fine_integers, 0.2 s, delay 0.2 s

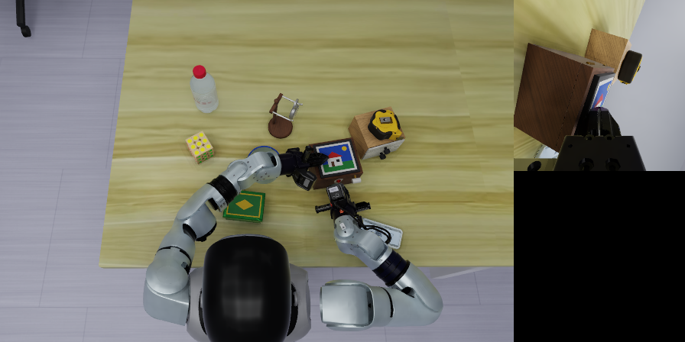R 278 -194 58, 85 -4 -53, -20 90 -38, 5. L 339 -153 87, 31 -89 -33, 38 -20 90, 0. Camera -32 7 975, 35 0 -94, 4 -100 2
27751,-19369,5806,-4494,21006,-3049,488,33946,-15255,8742,18132,5939,238,0

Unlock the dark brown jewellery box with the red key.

27514,-19015,5471,-6233,19835,-6713,0,33554,-15045,7635,17777,7788,-1487,0
